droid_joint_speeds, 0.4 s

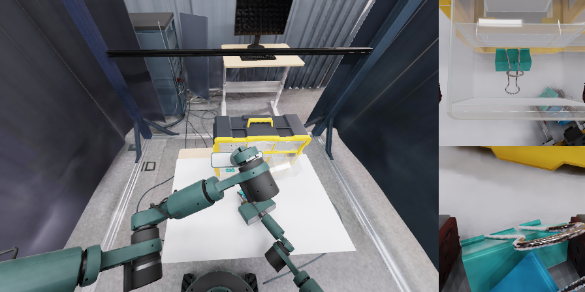R joints 105 -110 76 60 -52 7 -153, 557 -123 17, 83 44 -33, 47 -88 1, 45. L joints -131 -134 156 -69 24 108 -66, 577 -52 267, 50 1 -86, 3 -100 0, 62. Base. Camera 261 -2 754, 63 0 -78, 0 -100 0

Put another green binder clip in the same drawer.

[-0.05, -0.06, 0.13, 0.03, -0.42, 0.05, 0.25, 0.14, 0.00, 0.00, 0.00, 0.00, 0.00, 0.00, 0.00, 0.27, 0.000, 0.000, 0.000]
